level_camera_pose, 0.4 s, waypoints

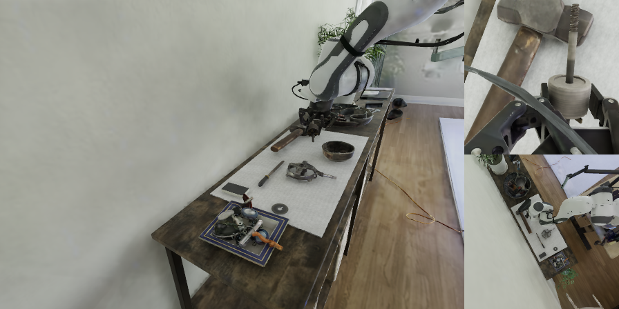R 290 355 867, -7 95 31, 97 14 -21, 44. Camera 408, -3 45 89, 100 7 0
R572589467493595531597514479044

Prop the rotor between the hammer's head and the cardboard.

R573593469491594532597515483003
